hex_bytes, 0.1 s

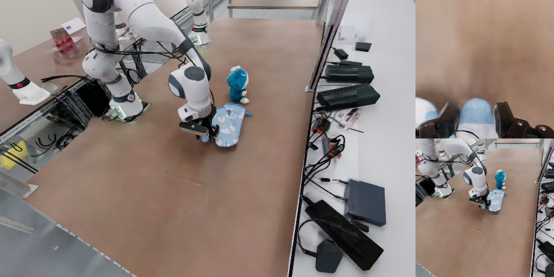R -85 681 589, -2 100 5, -93 -3 36, 44. Camera 730, -8 75 65, 99 11 0

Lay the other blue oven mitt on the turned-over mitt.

6E787D8178037FB946EC4
